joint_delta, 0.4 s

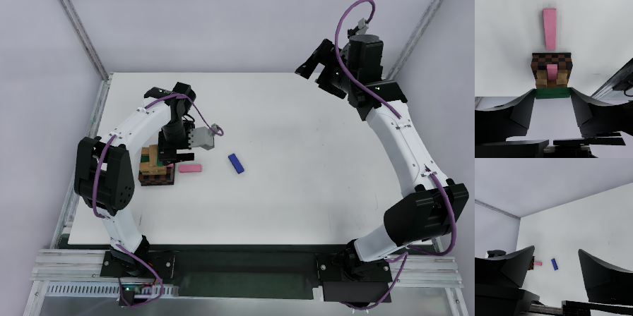R joints 12 89 91 -29 -6 34, 444 -175 327, 84 29 -46, 0 -85 -53, 92. L joints -19 103 84 -70 -2 66, 316 242 122, 1 3 -100, -100 -9 -1, 73. Camera -157 15 945, 49 1 -87, 2 -100 -1

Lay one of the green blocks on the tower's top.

L514499483516496521487
